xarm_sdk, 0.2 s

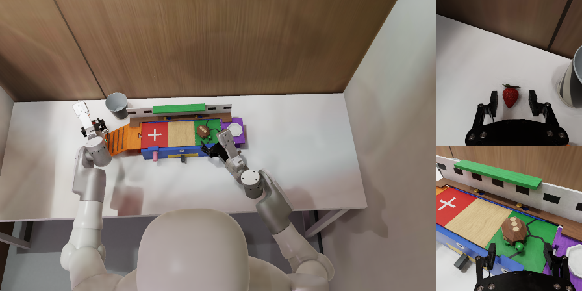R 555 -35 114, 81 47 -35, 51 -86 1, 70. L 663 428 59, 74 36 -57, 43 -90 0, 45. Camera 1 -25 1228, 43 -2 -90, -3 -100 1
right.set_servo_cartesian([554.5, -35.1, 113.7, 178.0, -69.7, 32.2])
right.set_gripper_position(845)
left.set_servo_cartesian([662.9, 428.1, 58.6, -179.6, -55.2, 25.2])
left.set_gripper_position(549)

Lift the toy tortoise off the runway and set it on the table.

right.set_servo_cartesian([551.7, -30.8, 114.3, 180.2, -70.1, 29.4])
right.set_gripper_position(843)
left.set_servo_cartesian([663.0, 427.9, 58.7, -179.6, -55.1, 25.3])
left.set_gripper_position(561)
